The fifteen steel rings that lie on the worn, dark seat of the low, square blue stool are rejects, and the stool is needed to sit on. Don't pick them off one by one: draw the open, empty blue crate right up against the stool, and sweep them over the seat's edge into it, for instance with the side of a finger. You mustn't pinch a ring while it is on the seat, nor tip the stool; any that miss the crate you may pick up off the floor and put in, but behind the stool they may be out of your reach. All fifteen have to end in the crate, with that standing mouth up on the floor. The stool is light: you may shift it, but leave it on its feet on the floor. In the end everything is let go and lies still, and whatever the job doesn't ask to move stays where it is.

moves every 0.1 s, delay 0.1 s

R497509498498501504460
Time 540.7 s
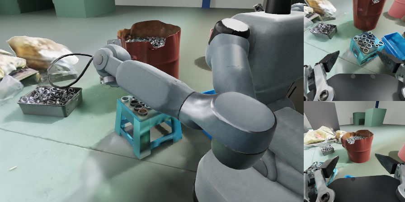C530 R619553564432526569571500570102e732563451 L467591443491559581599498513102e541561320

R494518496495502508460
R488541489489504516470e501490478
R483557485485506523489e500488477
R479574480481506525500
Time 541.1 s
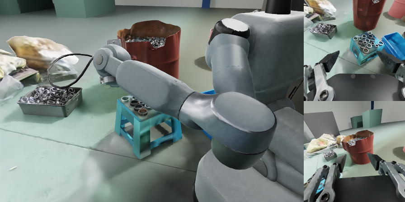C530 R615565562432518571573525564062e732562448 L467591443491559581599498513102e541561320

R477575479480507526500
R476576478480506519500
R475575479482505513500
R474572480484503504500
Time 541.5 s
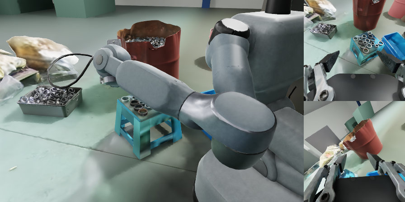C530 R606593555434516574566560546061e731564452 L467591443491559581599498513102e541561320

R473573480485502496500
R471566481488500488500
R468565480488497481500
R467561482489496477500
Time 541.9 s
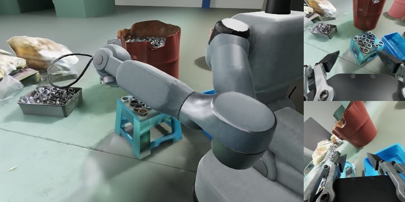C530 R596624547441542569577554533061e725577467 L467591443491559581599498513102e541561320

R466559483490496475500
R464558483490495474500
R464557484490495474500
R465556485491495475500
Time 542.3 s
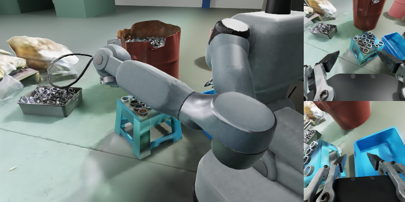C530 R585651539462573557592524532061e703603475 L467591443491559581599498513102e541561320

R467555486491496475500
R477541490493497482500
R483526494496498489500e468506525
R495514498498500494500e488498522
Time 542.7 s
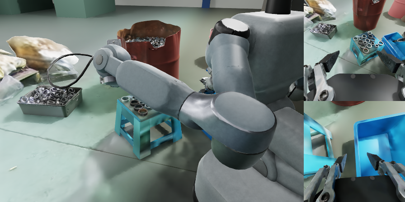C530 R576669534481586547594502534061e680618480 L467591443491559581599498513102e541561320

R497503502
hold
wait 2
R502508499
R502515499
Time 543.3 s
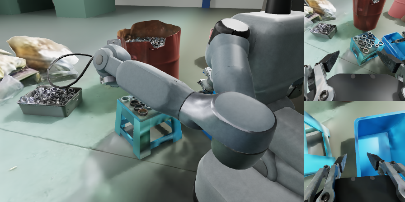C530 R575670534482586548594501534061e678617484 L467591443491559581599498513102e541561320

R504529499e509494507
R506541498e509494506
R508546499
R507547497
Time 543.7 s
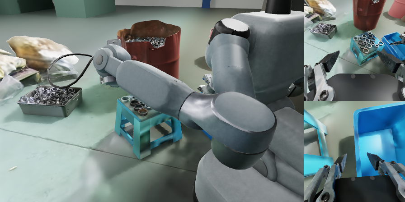C530 R576684534481586548594501534061e680616485 L467591443491559581599498513102e541561320

R507536497
R505524497
R501511499500500500460
R500504499500500500460
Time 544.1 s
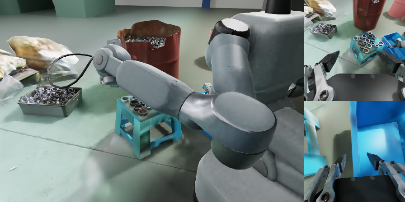C530 R578694534483586548594500534050e680616484 L467591443491559581599498513102e541561320

R499500499500500500460
R499500499500500500469
R500500500500500500481
R500500500500500500481
